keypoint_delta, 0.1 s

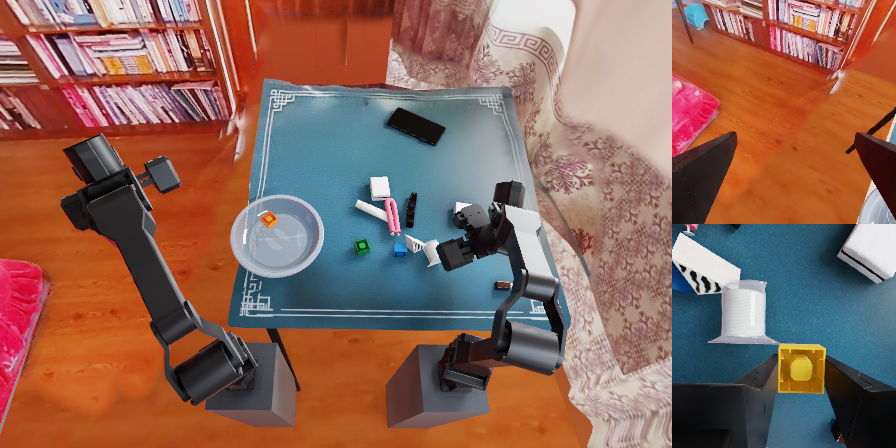R 316 851 413, -9 96 26, 93 -1 35, 29. L -398 637 444, -43 65 63, 84 2 55, 86. Camera 920, 1 87 50, 100 -1 0

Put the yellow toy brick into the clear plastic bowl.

R455478505503501500492501498 L500500500
